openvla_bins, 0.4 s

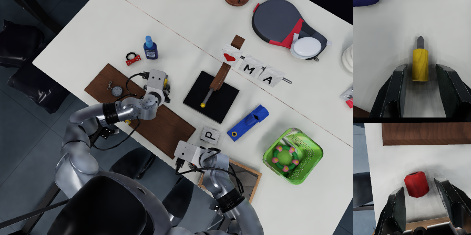R 54 133 808, -31 9 95, 38 -90 21, 38. L -45 -114 867, 26 -52 82, 96 26 -14, 30. Camera 833, 0 -22 -98

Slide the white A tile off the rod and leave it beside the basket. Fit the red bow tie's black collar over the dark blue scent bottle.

135 126 107 130 129 128 122 123 137 113 128 128 128 96
